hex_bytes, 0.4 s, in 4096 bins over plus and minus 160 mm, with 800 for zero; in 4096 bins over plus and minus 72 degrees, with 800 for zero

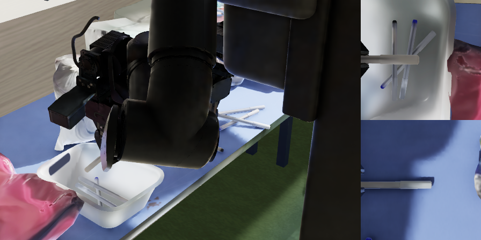R 56 674 1142, -12 99 -9, 61 14 78, 15. L -135 602 942, -3 99 12, -84 -10 54, 8. Camera 724, 0 50 87, 100 0 0

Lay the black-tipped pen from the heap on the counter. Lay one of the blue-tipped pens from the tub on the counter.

7F583974B85D82E7F9DAD800800800800800800FFF
